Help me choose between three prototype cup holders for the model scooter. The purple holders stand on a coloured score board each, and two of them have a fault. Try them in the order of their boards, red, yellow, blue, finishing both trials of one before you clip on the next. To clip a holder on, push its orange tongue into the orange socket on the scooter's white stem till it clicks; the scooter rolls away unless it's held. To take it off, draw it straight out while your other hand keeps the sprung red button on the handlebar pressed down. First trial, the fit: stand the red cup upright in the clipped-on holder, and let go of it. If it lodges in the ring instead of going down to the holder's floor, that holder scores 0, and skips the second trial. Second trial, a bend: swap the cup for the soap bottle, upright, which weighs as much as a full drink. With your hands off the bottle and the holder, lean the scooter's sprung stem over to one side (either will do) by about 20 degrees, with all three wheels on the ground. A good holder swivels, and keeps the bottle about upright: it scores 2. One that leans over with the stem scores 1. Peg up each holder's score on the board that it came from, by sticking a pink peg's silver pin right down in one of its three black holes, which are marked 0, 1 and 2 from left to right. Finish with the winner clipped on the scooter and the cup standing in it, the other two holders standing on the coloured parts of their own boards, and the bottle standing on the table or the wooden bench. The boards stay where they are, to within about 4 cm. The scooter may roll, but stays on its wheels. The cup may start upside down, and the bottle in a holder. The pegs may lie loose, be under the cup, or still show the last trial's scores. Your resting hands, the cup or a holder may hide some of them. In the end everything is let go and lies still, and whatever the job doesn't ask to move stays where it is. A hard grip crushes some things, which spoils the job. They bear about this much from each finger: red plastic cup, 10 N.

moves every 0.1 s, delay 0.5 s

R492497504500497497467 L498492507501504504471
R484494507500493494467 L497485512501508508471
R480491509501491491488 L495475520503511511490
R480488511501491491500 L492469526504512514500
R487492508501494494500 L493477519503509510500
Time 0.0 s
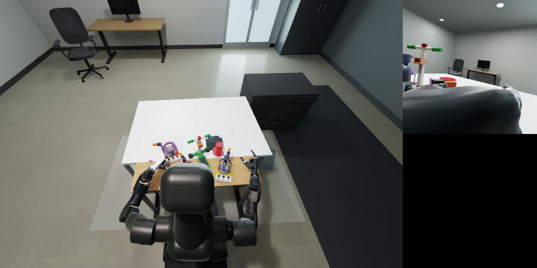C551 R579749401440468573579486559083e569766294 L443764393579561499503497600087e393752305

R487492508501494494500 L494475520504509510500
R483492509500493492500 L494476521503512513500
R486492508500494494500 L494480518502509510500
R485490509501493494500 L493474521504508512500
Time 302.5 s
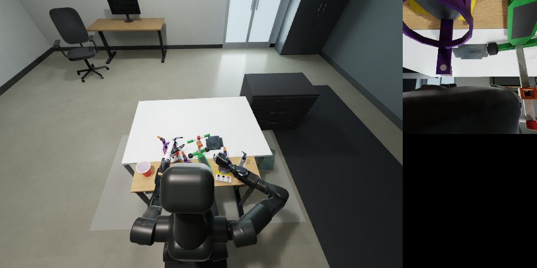C551 R533747401497558582400500496052e603721318 L467725414591518537475451584044e428761318

R509504502e501507494
R508504501e501507494
R508506500500501500500
R504506499
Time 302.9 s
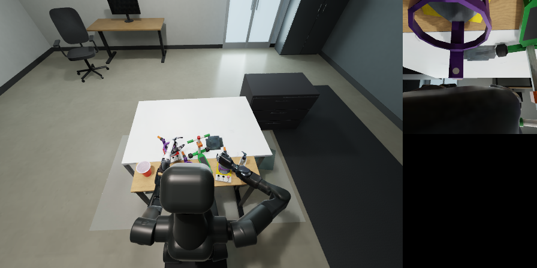C551 R538748402498558581400500498052e605721316 L467725414591518537475451584044e428761318

R501504499
R499502499
hold
hold
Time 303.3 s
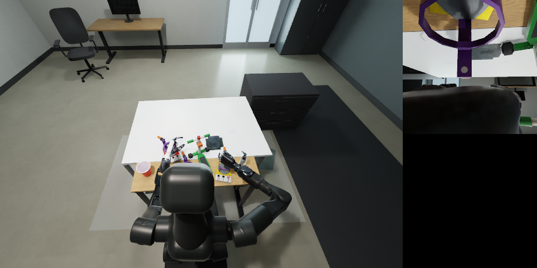C551 R541749402499558582400500500053e605722314 L467725414591518537475451584044e428761318

R500507508 L509503504
R500513517 L518506508
R501517522 L523507510
R498517522 L523506509
R496509514 L522505508
R495503505 L521504506
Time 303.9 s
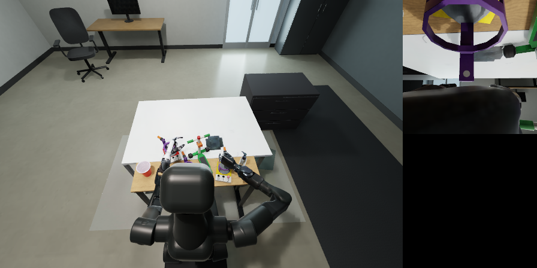C551 R542750403500558582400500499053e604723315 L467725414591518537476451584044e429761318

R496500500 L514502504
R497500500500499500460 L506500502500500499460
R497500500500500500460 L501500501500499499460
R497500499500499500470e498505499 L499500501500499499480
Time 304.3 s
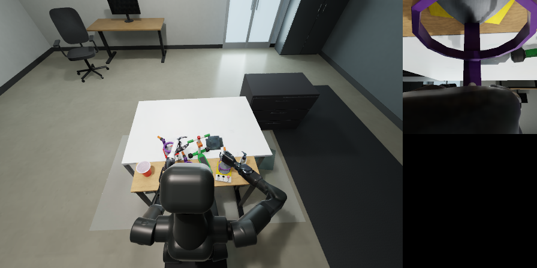C551 R544756411501559581400500501053e601726318 L477728418591518537476451584044e434760320

R498500500500499500485 L499500501500499500485
R499500500500500501485 L499500501500499500485
R500500500500501500485 L499500501500499500485
R501494500
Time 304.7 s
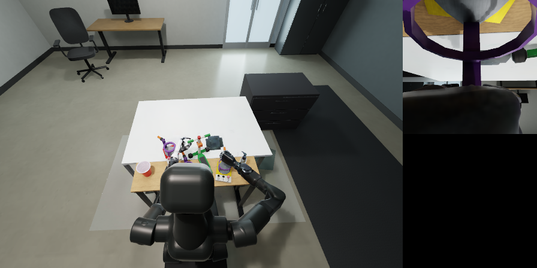C551 R544756411500558581400500501020e600727318 L480729418591518536476452584020e437760321

R501490500
R501487500
R504489502
R504489502
